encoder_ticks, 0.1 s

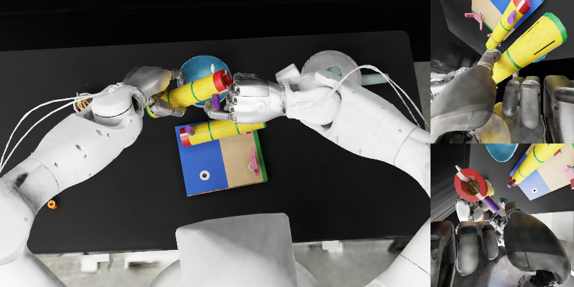R joints 119 -44 -34 93 -124 -43 19, 484 -21 279, 46 55 -69, -2 -78 -63, 38, tips -58 -68 199, -54 -116 199, -30 -76 98, -10 -80 92, 9 -86 81. L joints 119 -37 -39 90 -51 -4 -9, 533 67 213, -6 -44 -90, 100 -3 -5, 45, tips -49 69 195, -50 126 196, -25 80 96, -5 82 91, 13 87 82. Camera 124 27 1283, 26 -3 -96, -11 -99 0
3404,1552,1657,3101,633,1558,2259,38,-58,-68,199,-54,-116,199,-30,-76,98,-10,-80,92,9,-86,81,3397,1629,1609,3067,1473,2008,1948,45,-49,69,195,-50,126,196,-25,80,96,-5,82,91,13,87,82

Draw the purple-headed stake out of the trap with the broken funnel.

3384,1575,1659,3076,628,1549,2247,40,-57,-68,199,-54,-116,199,-30,-76,98,-10,-80,92,9,-86,81,3397,1629,1609,3067,1473,2008,1948,37,-49,69,195,-50,126,196,-25,80,97,-5,82,91,13,87,82
